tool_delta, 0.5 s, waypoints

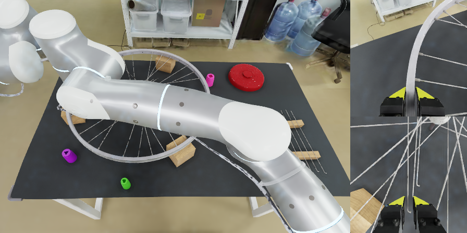R -268 636 445, 1 100 2, 79 0 -61, 13. L -380 639 642, 13 94 32, 93 0 -38, 14. Camera 722, 3 83 56, 100 -4 0

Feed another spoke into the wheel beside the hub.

R501501485500500500498 L500500500500500500486
